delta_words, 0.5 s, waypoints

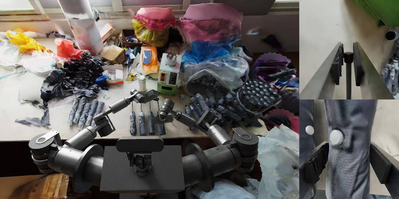R 63 1372 561, -3 98 21, 99 0 12, 50. L 39 1375 785, 61 76 23, 76 -64 10, 12. Camera 1422, -2 87 50, 100 2 0

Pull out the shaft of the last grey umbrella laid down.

R right 1 down 10 near 8 cw 1 close 7 L left 1 down 3 away 10 tipaway 0 open 24
